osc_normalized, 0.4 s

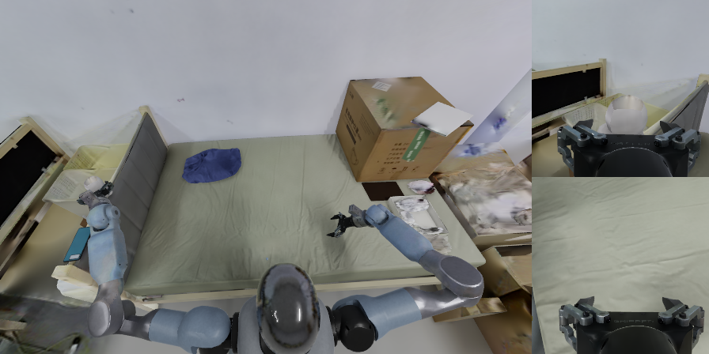R 466 -314 163, 25 52 -82, 90 -43 0, 102. L 608 842 454, 74 62 -27, 65 -76 1, 102. Camera -61 39 1261, 64 -2 -77, -6 -100 -2

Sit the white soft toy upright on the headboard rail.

[0.000, 0.000, 0.000, 0.000, 0.000, 0.000, -1.00, -0.331, -0.396, 0.001, -0.027, 0.031, 0.089, -0.98]
